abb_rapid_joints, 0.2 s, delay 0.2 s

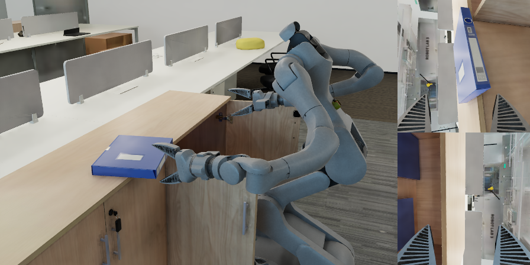R joints -136 -21 3 -160 -80 -18 -8, 335 -252 488, 99 -1 -16, 16 0 99, 118. L joints 98 34 -66 -86 32 -72 -15, 344 535 482, 92 -32 -23, -22 7 -97, 118. Camera -249 1665 1056, 35 -87 -34, -93 -37 0
T_ROB_R: MoveAbsJ [-135.5,-20.8,3.2,-159.8,-79.7,-18.3,-7.7], vmax, fine, tool0;
T_ROB_R: g_MoveTo 118.2;
T_ROB_L: MoveAbsJ [98.4,34.1,-66.2,-85.8,31.7,-71.9,-15.1], vmax, fine, tool0;
T_ROB_L: g_MoveTo 117.8;

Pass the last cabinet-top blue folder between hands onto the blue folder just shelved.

T_ROB_R: MoveAbsJ [-135.7,-20.8,3.1,-159.9,-79.7,-18.3,-7.6], vmax, fine, tool0;
T_ROB_R: g_MoveTo 118.8;
T_ROB_L: MoveAbsJ [93.3,50.0,-54.3,-62.7,84.2,-78.7,46.5], vmax, fine, tool0;
T_ROB_L: g_MoveTo 119.7;
